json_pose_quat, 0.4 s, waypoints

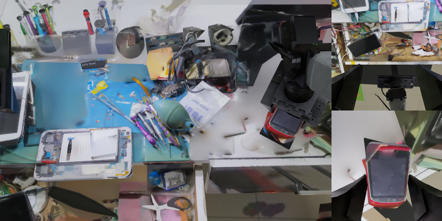R 403 -254 71, 34 -28 -90, -55 -83 5, 65. L 268 273 323, 47 1 -88, 0 -100 -1, 87. Camera -5 -1 721, 54 3 -84, 0 -100 -3
{"right": {"position": [0.403, -0.254, 0.071], "rotation": [0.088, 0.935, -0.274, 0.206], "gripper": 0.065}, "left": {"position": [0.268, 0.273, 0.323], "rotation": [0.003, -0.970, -0.001, -0.241], "gripper": 0.087}}

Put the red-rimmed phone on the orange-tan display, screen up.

{"right": {"position": [0.411, -0.252, 0.065], "rotation": [0.069, 0.935, -0.271, 0.218], "gripper": 0.048}}
